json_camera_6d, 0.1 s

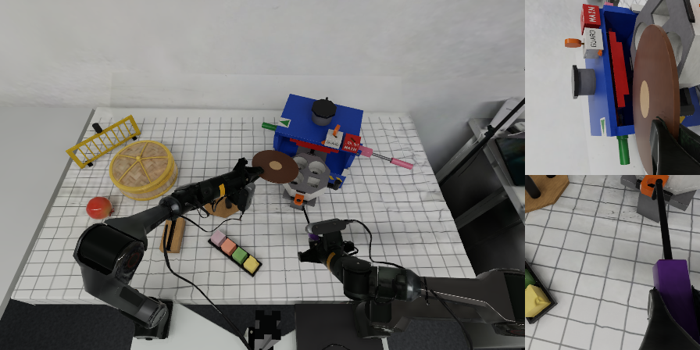R 147 183 775, -19 -9 98, 97 -16 17, 22. L -10 -9 844, 78 -30 55, -20 71 68, 4. Camera 910, 2 -55 -84
{"right": {"position": [0.147, 0.183, 0.775], "rotation": [-0.140, -0.983, -0.120, 0.972, -0.160, 0.173], "gripper": 0.022}, "left": {"position": [-0.010, -0.009, 0.844], "rotation": [0.594, 0.636, -0.492, -0.201, 0.710, 0.675], "gripper": 0.004}}

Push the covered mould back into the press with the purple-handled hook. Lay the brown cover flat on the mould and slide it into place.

{"right": {"position": [0.150, 0.180, 0.776], "rotation": [-0.148, -0.980, -0.130, 0.975, -0.167, 0.147], "gripper": 0.000}, "left": {"position": [0.030, -0.025, 0.872], "rotation": [0.401, 0.771, -0.496, -0.160, 0.592, 0.790], "gripper": 0.000}}
